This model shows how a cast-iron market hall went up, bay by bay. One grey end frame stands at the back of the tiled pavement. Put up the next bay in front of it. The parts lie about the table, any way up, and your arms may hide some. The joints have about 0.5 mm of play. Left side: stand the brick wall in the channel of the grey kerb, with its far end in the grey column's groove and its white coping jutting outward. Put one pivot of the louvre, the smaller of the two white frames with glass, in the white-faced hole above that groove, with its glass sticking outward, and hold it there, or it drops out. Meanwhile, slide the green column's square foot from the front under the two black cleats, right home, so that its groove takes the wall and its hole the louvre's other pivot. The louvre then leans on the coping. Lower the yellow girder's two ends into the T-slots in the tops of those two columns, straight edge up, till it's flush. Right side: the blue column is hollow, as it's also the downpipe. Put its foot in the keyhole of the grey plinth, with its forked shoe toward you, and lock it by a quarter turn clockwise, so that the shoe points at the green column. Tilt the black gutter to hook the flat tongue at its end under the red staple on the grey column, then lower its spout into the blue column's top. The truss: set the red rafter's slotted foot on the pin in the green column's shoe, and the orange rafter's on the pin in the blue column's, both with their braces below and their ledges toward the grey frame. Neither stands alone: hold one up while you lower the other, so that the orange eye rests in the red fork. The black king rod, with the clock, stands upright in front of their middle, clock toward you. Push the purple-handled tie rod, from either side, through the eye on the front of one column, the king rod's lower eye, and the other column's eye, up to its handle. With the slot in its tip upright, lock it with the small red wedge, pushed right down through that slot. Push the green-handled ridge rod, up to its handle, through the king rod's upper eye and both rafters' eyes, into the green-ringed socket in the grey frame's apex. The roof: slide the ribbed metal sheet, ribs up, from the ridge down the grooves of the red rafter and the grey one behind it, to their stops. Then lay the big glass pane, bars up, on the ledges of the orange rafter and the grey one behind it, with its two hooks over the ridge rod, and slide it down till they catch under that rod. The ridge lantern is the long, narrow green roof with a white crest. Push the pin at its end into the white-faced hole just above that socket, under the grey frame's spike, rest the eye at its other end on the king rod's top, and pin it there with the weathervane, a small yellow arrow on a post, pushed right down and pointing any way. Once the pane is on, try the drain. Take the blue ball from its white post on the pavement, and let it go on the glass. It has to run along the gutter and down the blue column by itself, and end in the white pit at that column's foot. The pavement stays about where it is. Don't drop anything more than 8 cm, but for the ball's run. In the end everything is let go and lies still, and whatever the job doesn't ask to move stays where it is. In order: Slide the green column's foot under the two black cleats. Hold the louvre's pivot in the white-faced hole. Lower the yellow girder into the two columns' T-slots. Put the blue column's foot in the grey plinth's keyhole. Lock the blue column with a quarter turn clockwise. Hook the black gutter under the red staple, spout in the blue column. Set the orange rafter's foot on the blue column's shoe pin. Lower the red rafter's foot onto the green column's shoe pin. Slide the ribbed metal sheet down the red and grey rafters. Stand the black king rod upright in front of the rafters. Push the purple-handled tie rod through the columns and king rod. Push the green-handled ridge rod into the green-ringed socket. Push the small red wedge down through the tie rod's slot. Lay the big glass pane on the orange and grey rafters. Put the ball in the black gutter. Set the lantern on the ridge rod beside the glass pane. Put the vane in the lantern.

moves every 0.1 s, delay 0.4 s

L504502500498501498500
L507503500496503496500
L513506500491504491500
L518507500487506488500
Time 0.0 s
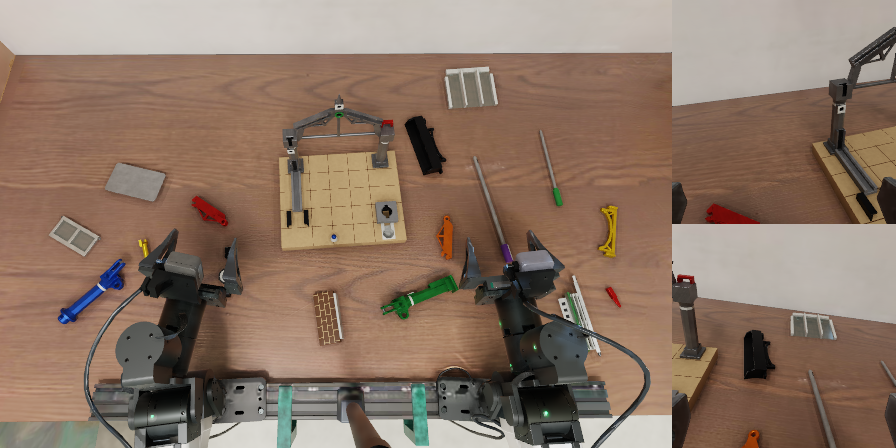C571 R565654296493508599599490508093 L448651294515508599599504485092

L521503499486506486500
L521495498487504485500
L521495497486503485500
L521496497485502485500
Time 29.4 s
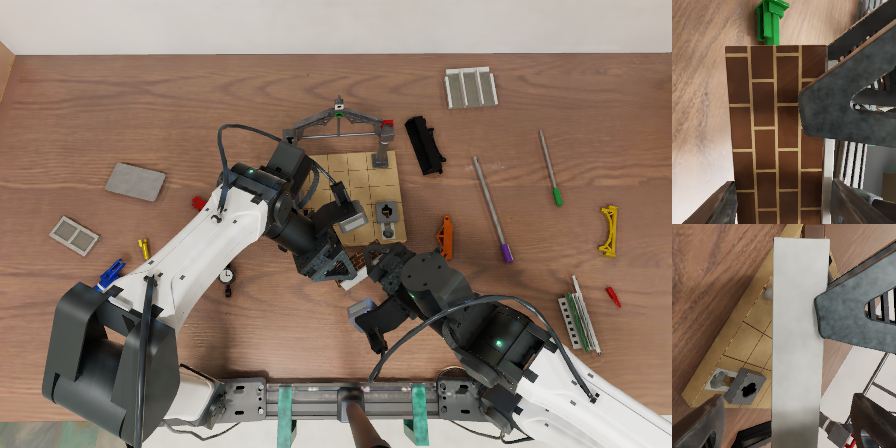C571 R517662288454566559446426541059 L505664285568567470527439426044

R501502500499500499482
R501502500499500499482
R501502500499501499482
R501502500
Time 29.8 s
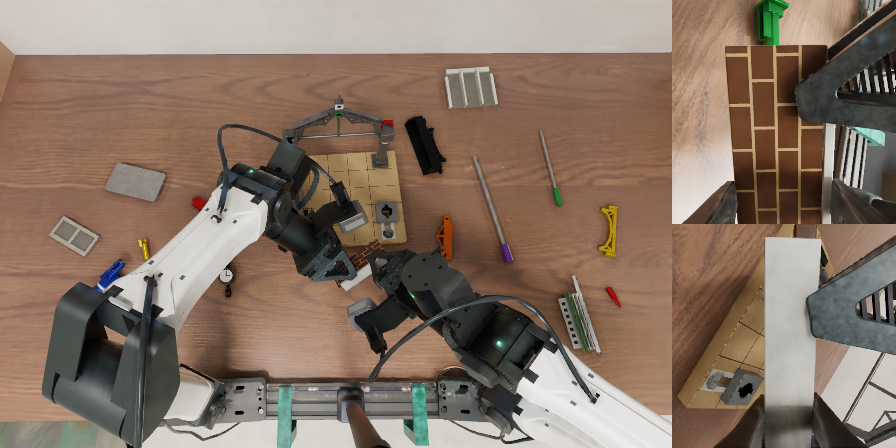C571 R516661288453565560447425540019 L505664285568567470527439426044

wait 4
L500500501500500500521
L500500500500500500521
L500500501500500500518
R498497501
R498496501
R499496501
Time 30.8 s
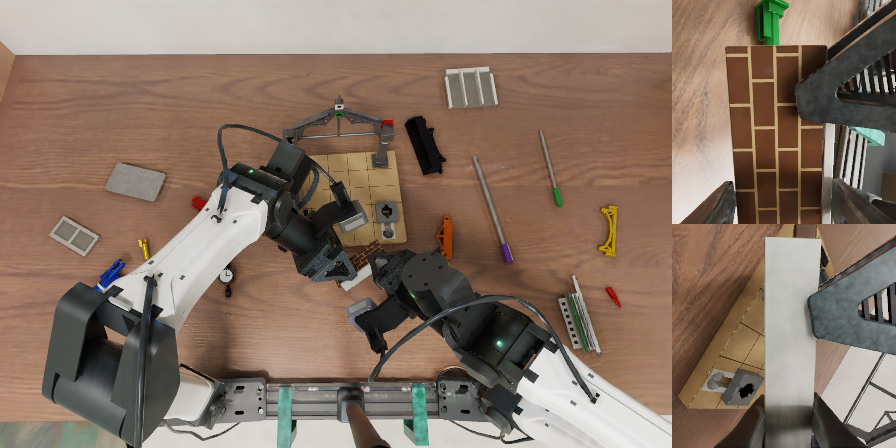C571 R517663288454567559446427541019 L505663285568567470527439426064

R499496502
R499496502
R499496502
R499496502
R499496501
R499496501
R499496502
R499496502
R499496501
R499496501
R499496501
R499496502
R499496502
R499496502
R499496501
R499496501 L496497501
R499496501 L492493503
R499496501 L484485507
R499496501 L479479510
R499496502 L482481511504502499500
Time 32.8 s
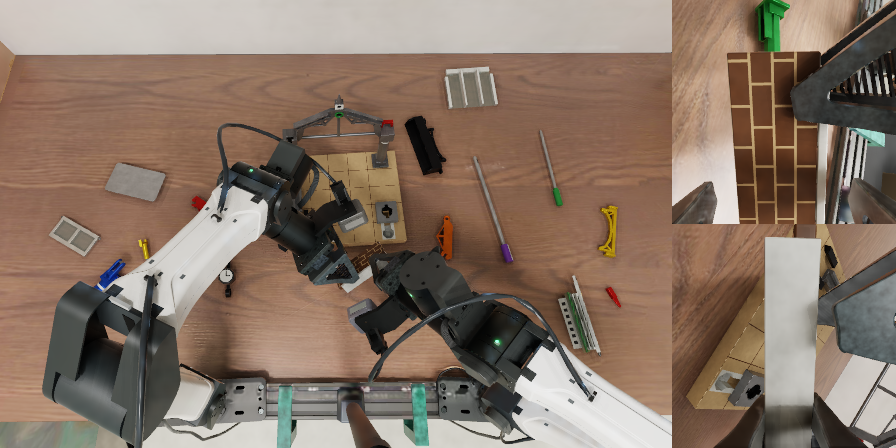C571 R517663288454567558446427542019 L505663286568567470527439426064

R499496502 L487485509505503499500
R499496502 L493493505504503499500
R499496502 L496499503503502500500
R499496501 L498502501
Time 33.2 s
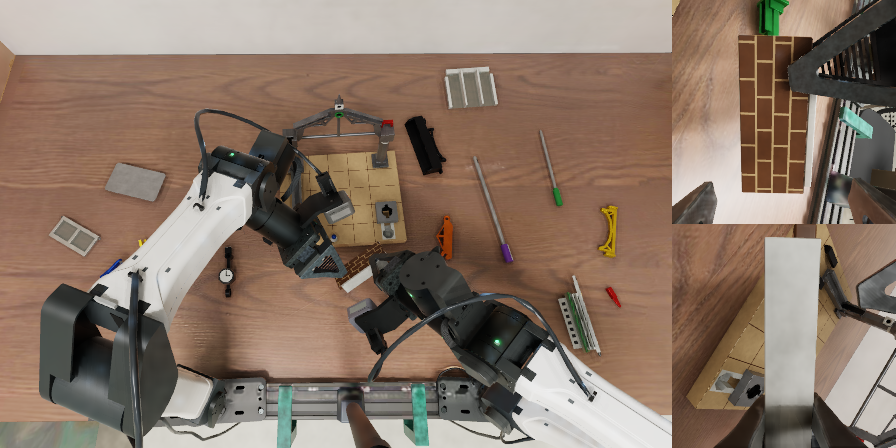C571 R517663288454567558446427542019 L499657288569566470529437428064

R499496501
R499496502
R499496502
R499496502
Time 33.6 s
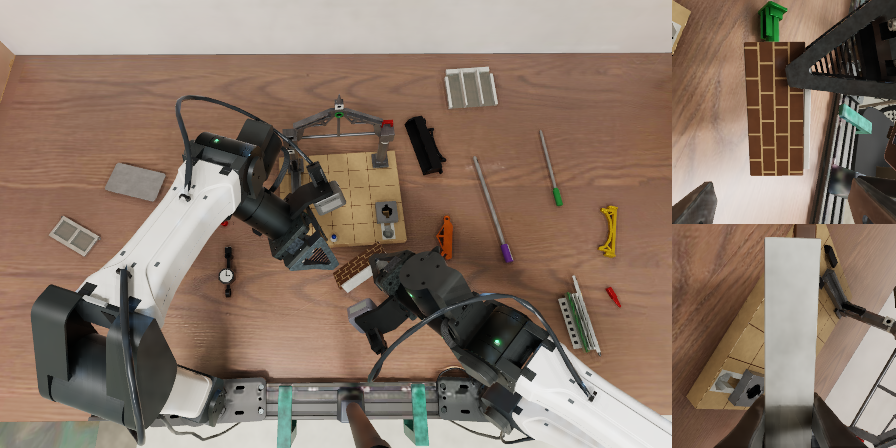C571 R517663288454567558446427542019 L497655289569566470527438426064

R499496502
R499496501
R499496501
R499496501
R499496502
R499496502
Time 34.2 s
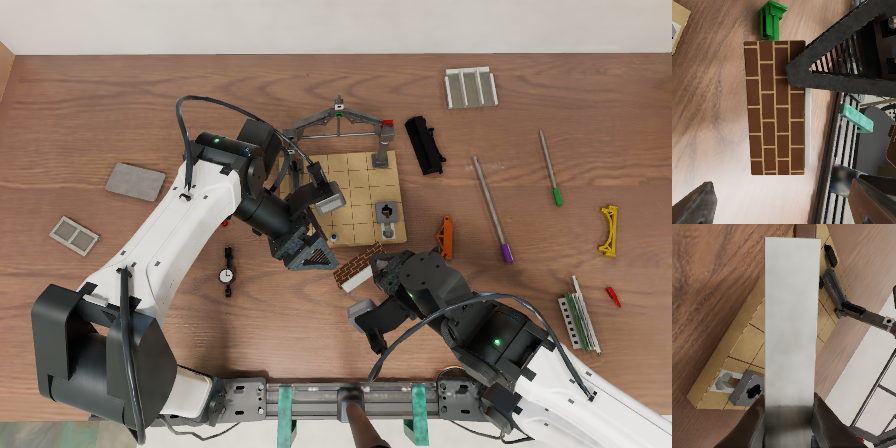C571 R517663288454567558446427542019 L497655289568567470527439425064

R499496502
R499496501
R499496501
R499496501
R499496502 L496502505503500498529
R499496502 L491505510505500497529
R499496502 L483511518509499494514
R499496501 L478517524513500492500
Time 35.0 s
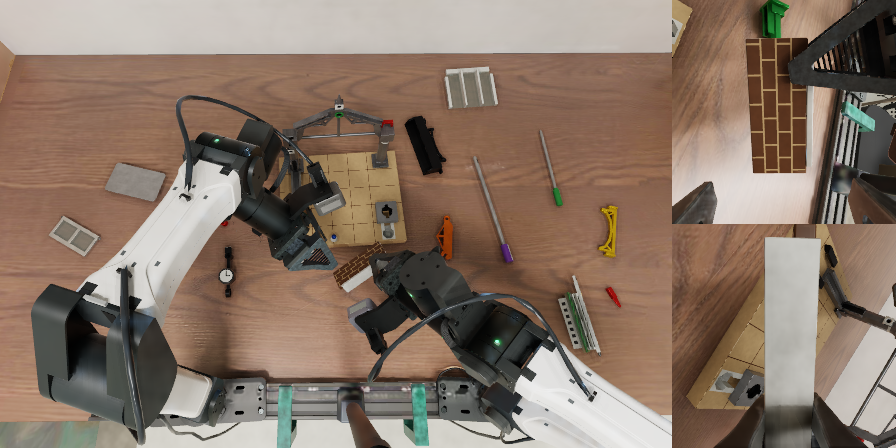C571 R517663288455567558446427542019 L497655289568567470527439425064

R499496501 L481516517511501493500
R499496501 L482517515511502492500
R499496501 L481516517513502490500
R499496501 L483515516511501490500
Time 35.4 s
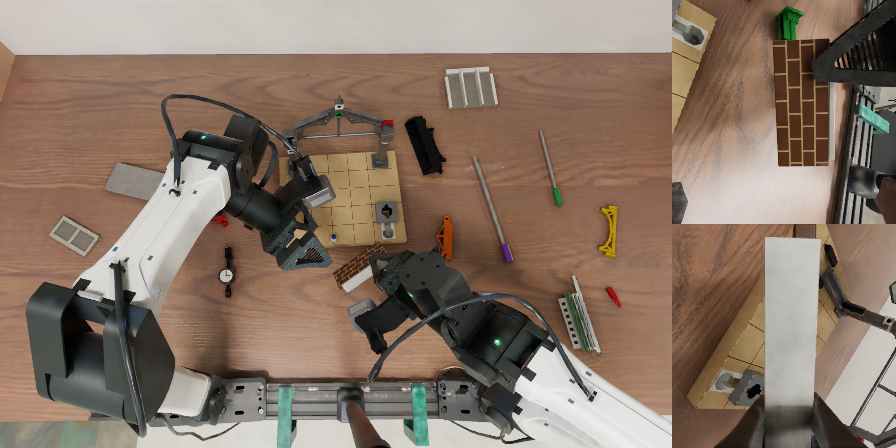C571 R517663288455567558446427542019 L491657296571567479528446421092

R497490503500502502490 L482515516512501490500
R495483504499504503490 L482515518514502489500
R494480504499505504490 L484514515512502490500
R491469507498509505490 L484514516512502489500
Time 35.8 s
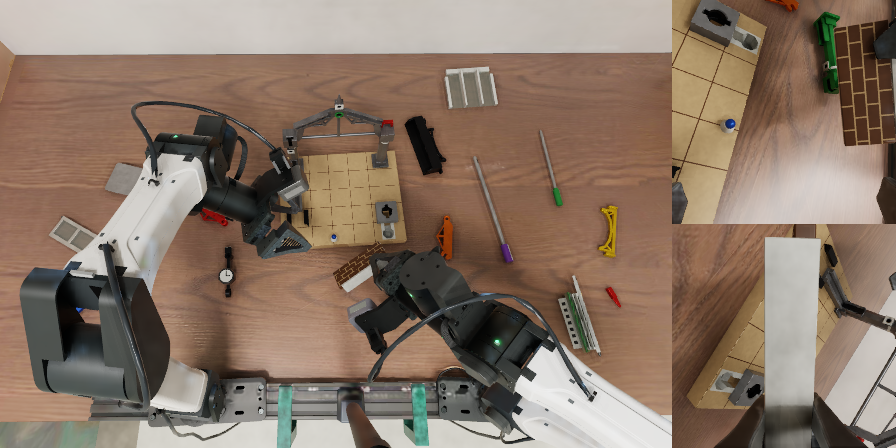C571 R517663288455567559446427542019 L483663304575565489526456414092

R489462508496512506490 L483514518514502489500
R488460510496513507490 L484512518514501489500
R488458511496516509490 L483511520515501489500
R488459510495517509490 L482509524517501488500
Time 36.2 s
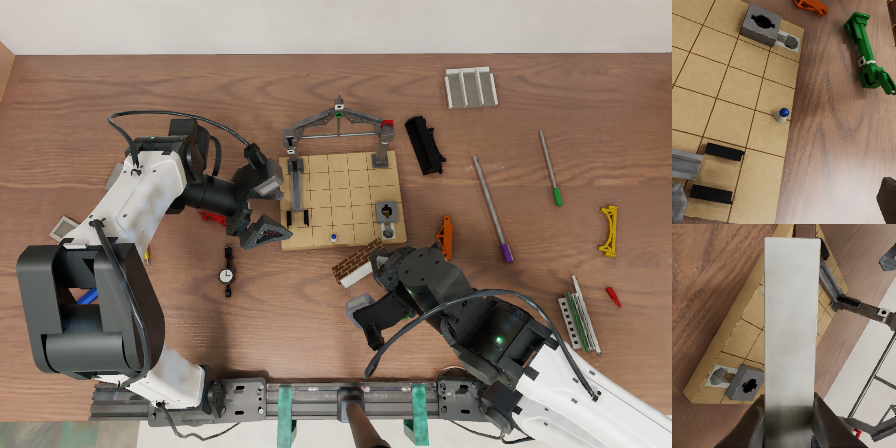C571 R517659289457568559449428547019 L476668311579561497523466409092

R489463509496515508490 L484507523516501489500
R488472510496517509490 L482505526518500489500
R488483510494518509490 L481505529520500489500
R490490509495516508490 L483503526518500490500
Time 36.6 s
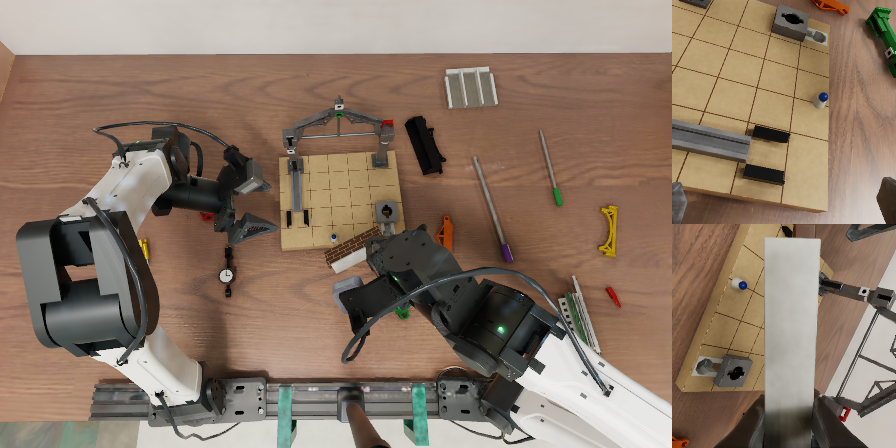C571 R513647291463570561460429558019 L468674317584554505522475406092

R489493510494518509490 L487502520515500491500
R488495511494520510490 L490500517514501492500
R484497513493523511490 L495497513511500494500
R485499513492524511490 L498496508507500495500
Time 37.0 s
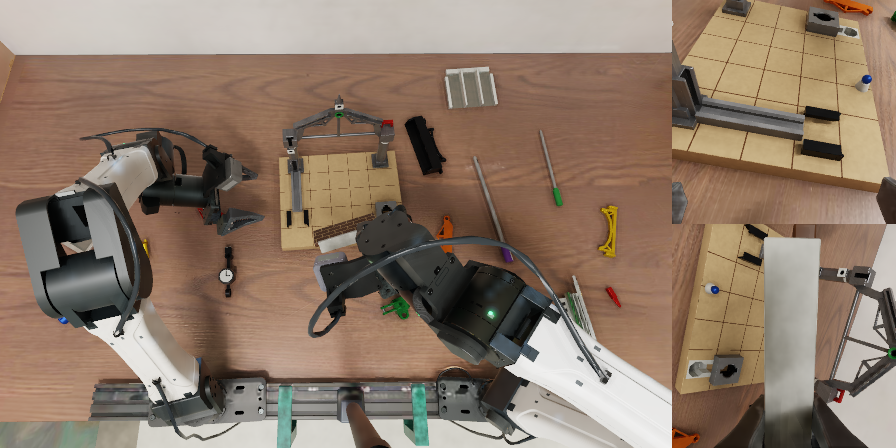C571 R510641295468571562476430567019 L460679325588546513521487403092

R485498513492525512490 L502494504504500496500
R484497513493525512490 L502495504503500496500
R484497513493525512490 L502496503502500497500
R484497514493525512490 L502496502502499497500
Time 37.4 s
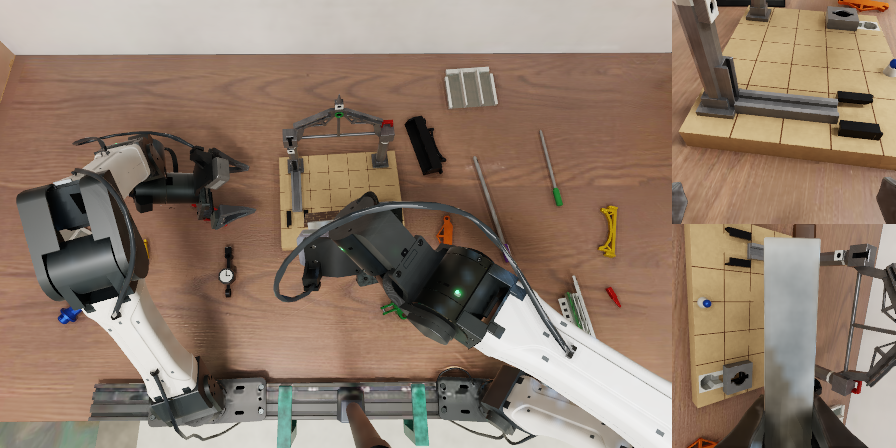C571 R506642298476575562495435576019 L457680328590541517520496402092

R485498514493526513490 L502496502501499497500
R485498515493526513490 L502496501501499497500
R485499515493526512490 L502496501500499496500
R485499515493526512490 L502496501500499496500
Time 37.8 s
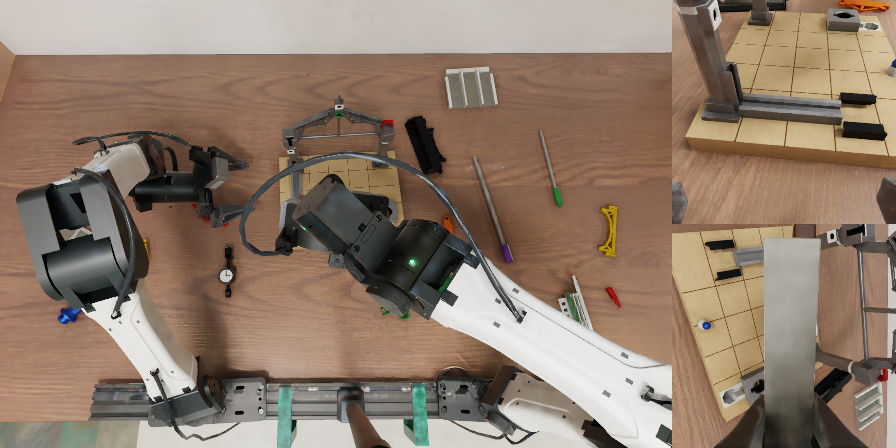C571 R502643303485579560520443580019 L457680329590540517520498402092

R485500515493526512490 L502496501501499497500
R485501515493526513490 L502497502501499497500
R484501515493526513490 L502497501500499497500
R485502515492526513490 L502496501500499497500
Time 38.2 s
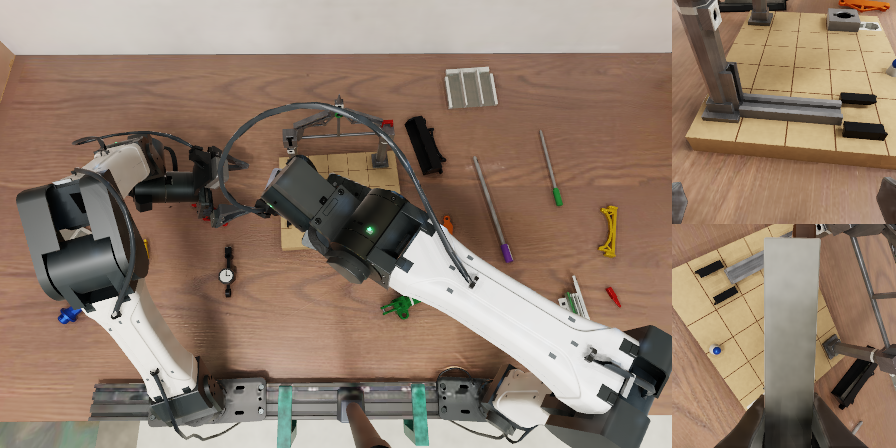C571 R496643306492583555545453576019 L457680329590540518520499402092

R485503515491526513490 L502496501500499497500
R485504515491526513490 L502496501500499497500
R484504515491525513490 L502496501501499497500
R483505514491525513490 L502496501501499497500
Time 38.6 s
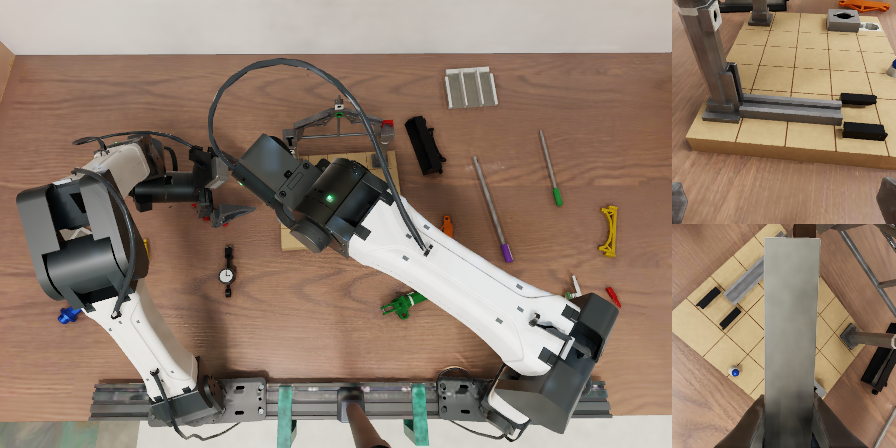C571 R492644310498587550566464565019 L457680329590540518520499402092

R484515514491525513490 L502496501500499497500
R484525514491524512490 L502496501500499497500
R487537511491522510490 L502496501500499497500
R489543509491520509490 L502496501500499497500
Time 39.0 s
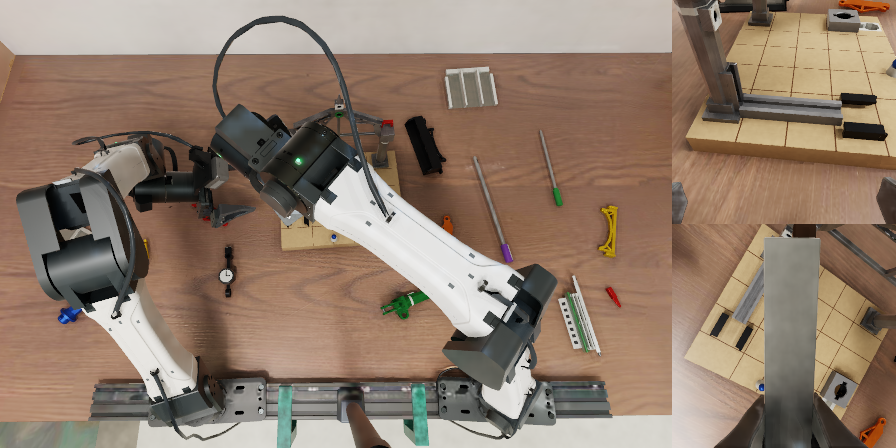C571 R487644315501591542584476549019 L457680329590540518520499402092

R489543508492518508490 L502496501501499497500
R493548506491516506490 L502497501500499497500
R495549505491514504490 L502497500
R497546503491512503490 L502497500
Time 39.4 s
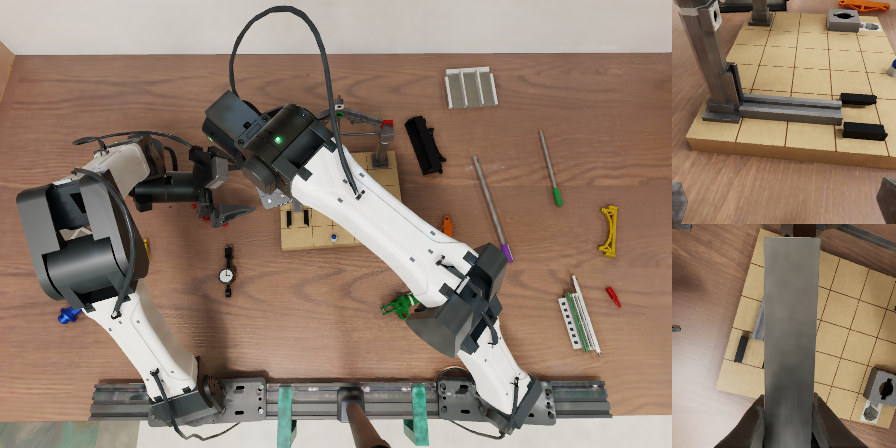C571 R482652320499593536595489530019 L457680329590540518520499402092

R498538502493511502490 L502498500
R500527501494507501490 L502498500
R501525500495505500490 L502498500
R501524501496503500490 L502498500
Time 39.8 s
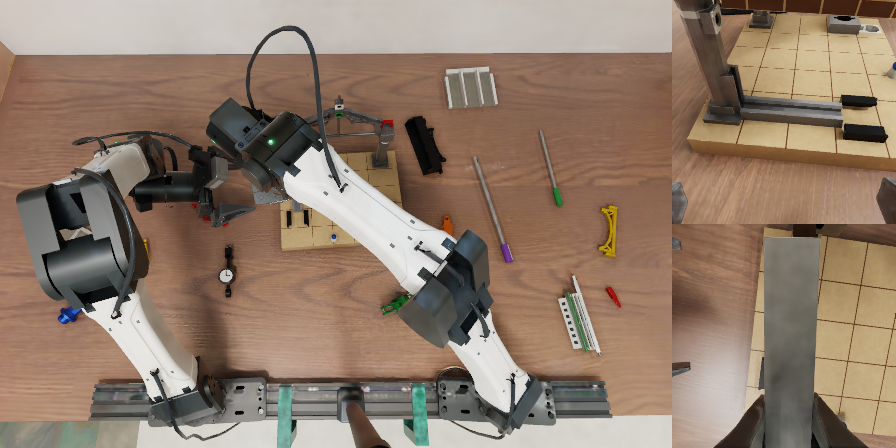C571 R479664322498595531599497516019 L457679329590540518520499402092

R502525501496503500490 L502498500
R504525500496502499490 L502498500
R504524499496502499490
R504521499496502498490
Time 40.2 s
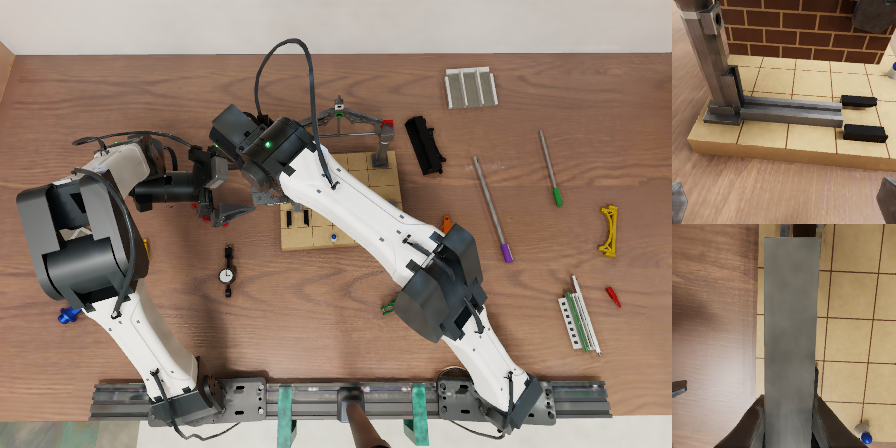C571 R477668322497596529600500510019 L457679329590539518520499402092

R503519499497501499490
R503520500497501499490
R504519499497500498490 L501501498
R504514499497500498490 L501501498
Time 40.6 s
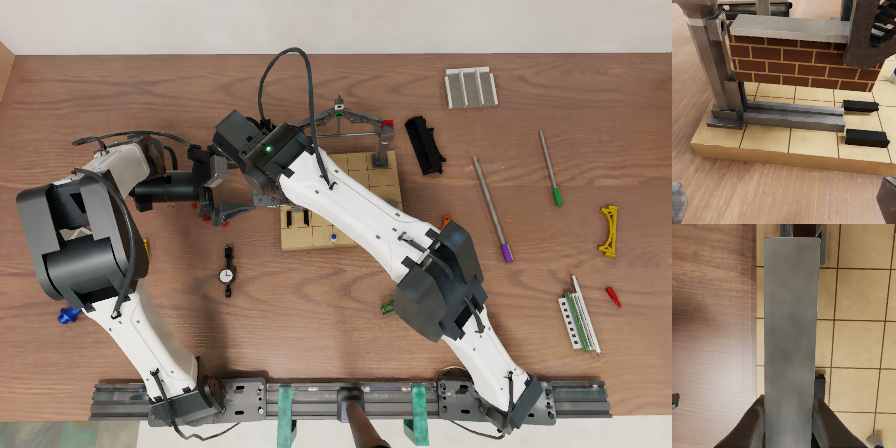C571 R477672323497596528600501508019 L458679330591538519521498402092

R504513499 L501501498
R504513499 L501501498
R504513499 L501501498
R504513499
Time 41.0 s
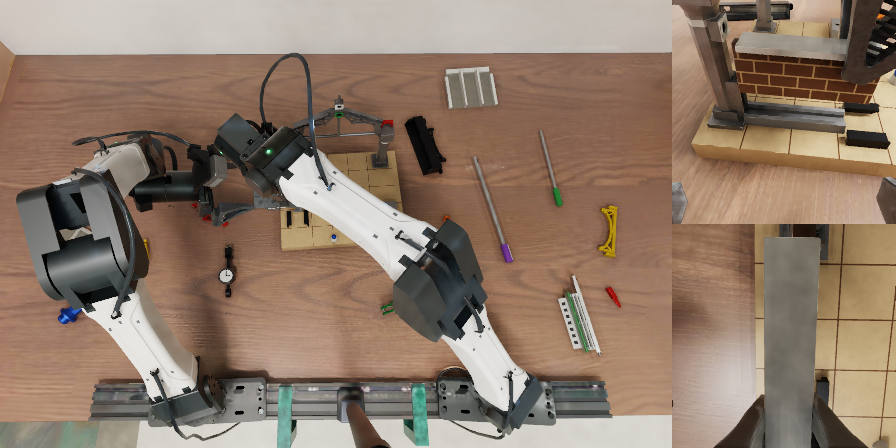C571 R477674323497596528600501507019 L458679330591538519521498402092

R504513499
R503511500
R502508500
R501504500
hold
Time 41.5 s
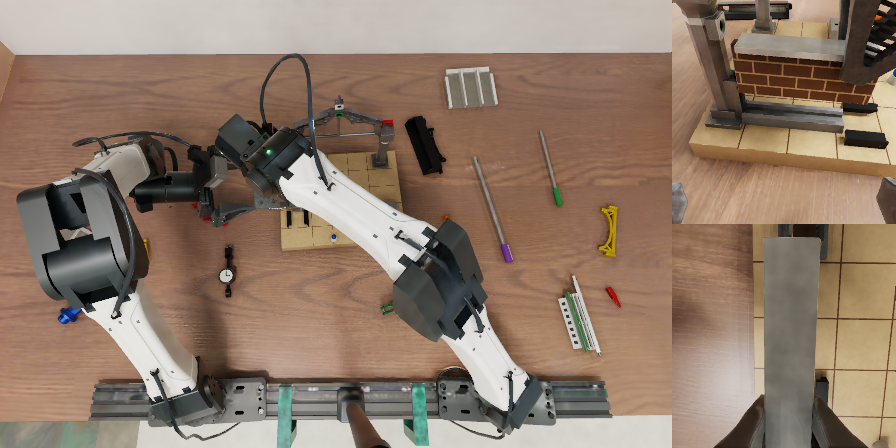C571 R478675322498596527600501507019 L458679329591538519521498402092

hold
hold
R499503499501499500490
R498506498
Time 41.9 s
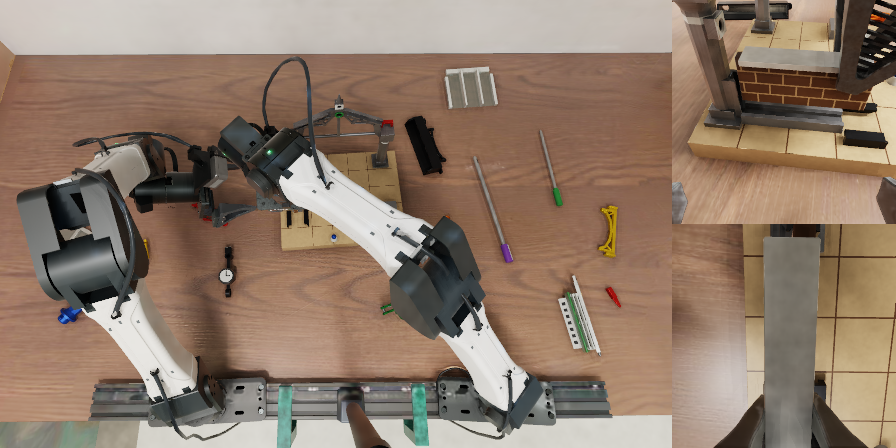C571 R478677322498597525600500507019 L458679329591538519521498402092

R498505497502498499490
R498499498
R498495498
R498492499
R498492500
R498491500
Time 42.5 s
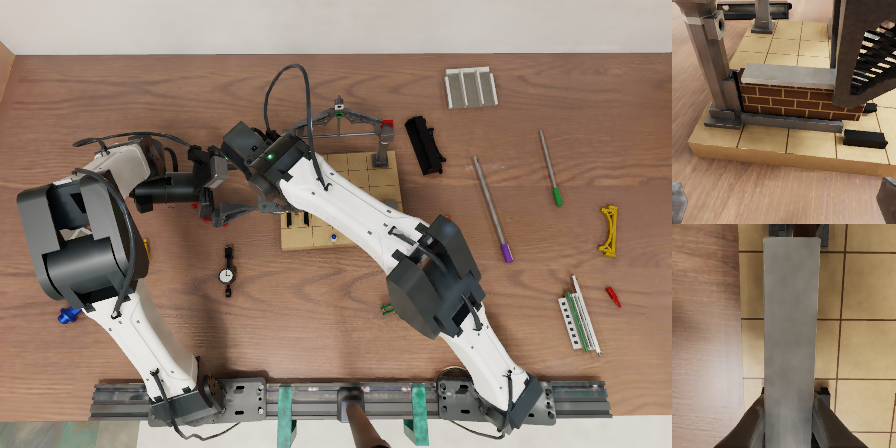C571 R478681322499597525600500507019 L458679329591538519521498402092

R499492500
R498492500
R498491500
R498491500
R498491500
R498491500
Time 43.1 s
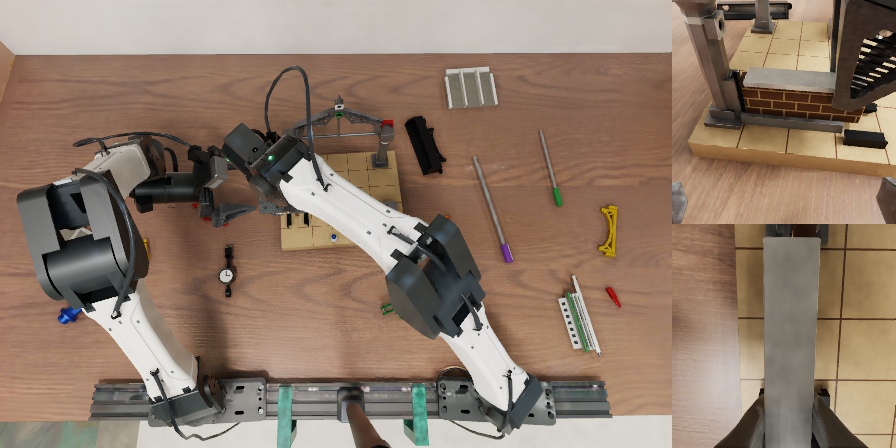C571 R479682322499597525600499507019 L458679329591538519521498402092

R498491500
R498491500
R498491500
R498491500
R499491500
R499488501
R498485501503499502490
R498488501502500501490
R499492500
R499491500
R499491500
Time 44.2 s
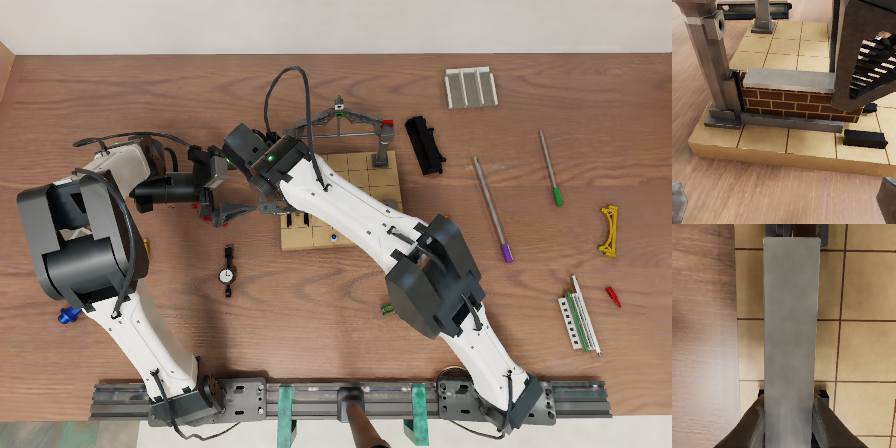C571 R479682322499597525600499507019 L458679329591538519521498402092

R499491500
R499491500
R499491500
R499491500
R499492500
R499492500
R499493500
R499495499
R498496499
R498496499
R498496499
R498496499
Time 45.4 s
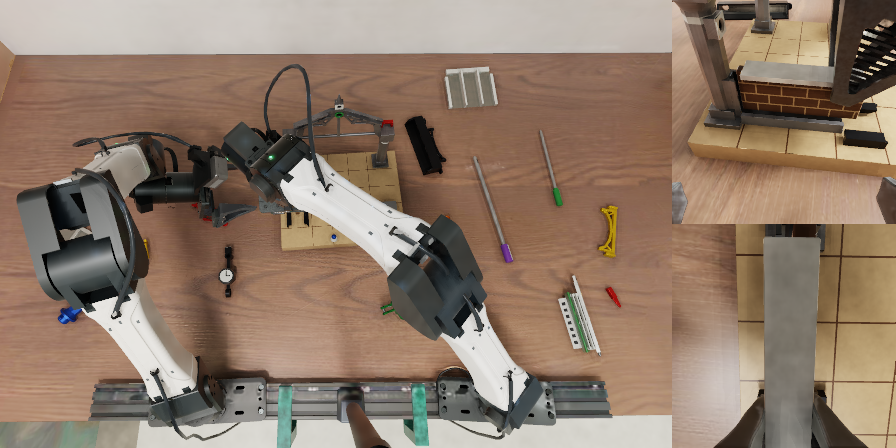C571 R479680323499596526600499507019 L458679329591538519521498402092

R498496499
R498496499
R498496499
R498497499
R499498499
R499498499
R499499499
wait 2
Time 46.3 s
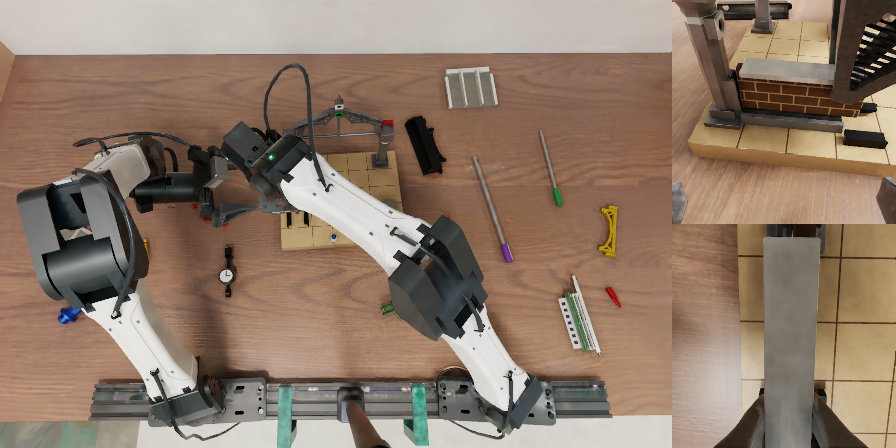C571 R479680323499596527600499507019 L458679329591538519521498402092

hold
R499503498
R499506498
R500509498
R501511498
R501508498
R500504498
